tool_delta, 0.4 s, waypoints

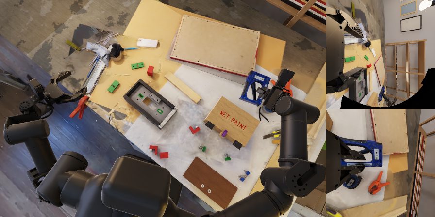R 546 867 360, 27 82 51, 90 -2 -43, 20. L -373 746 375, 64 26 73, 75 3 -66, 108. Camera 957, 1 96 29, 100 -1 0

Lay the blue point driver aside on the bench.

R469498516496490512480
